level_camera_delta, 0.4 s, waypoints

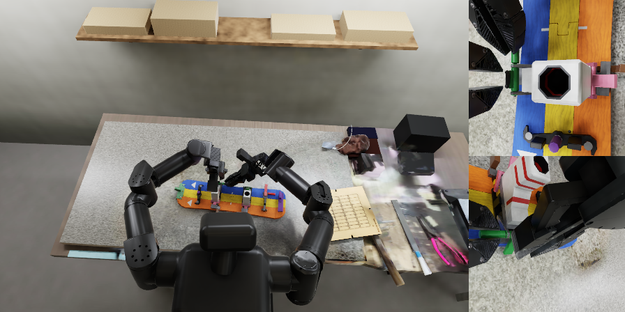R -34 1288 645, -75 66 -11, 8 26 96, 10. L -83 1276 671, 2 98 17, -100 0 8, 19. Camera 1344, 0 85 53, 100 0 0

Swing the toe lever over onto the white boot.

R500500500499500499490 L499499494503500500501
